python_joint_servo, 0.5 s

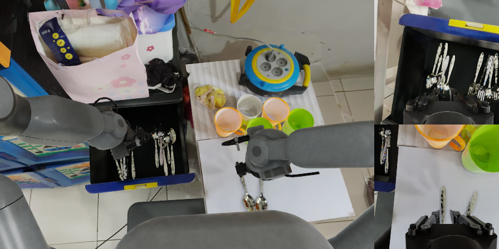R joints 77 52 -134 134 161 -15 35, 280 -210 66, 5 1 -100, 17 -99 0, 23. L joints 121 75 -47 -111 -6 1 10, 418 119 9, 16 -21 -97, -24 94 -24, 19. Camera 102 -17 976, 36 -2 -93, -6 -100 0
right.servo_j([1.337, 0.914, -2.333, 2.347, 2.810, -0.253, 0.614])
right.gripper.move(0.023)
left.servo_j([2.105, 1.302, -0.822, -1.941, -0.108, 0.022, 0.183])
left.gripper.move(0.019)

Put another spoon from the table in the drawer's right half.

right.gripper.move(0.024)
left.servo_j([2.033, 1.285, -0.839, -1.978, 0.023, -0.034, 0.170])
left.gripper.move(0.021)
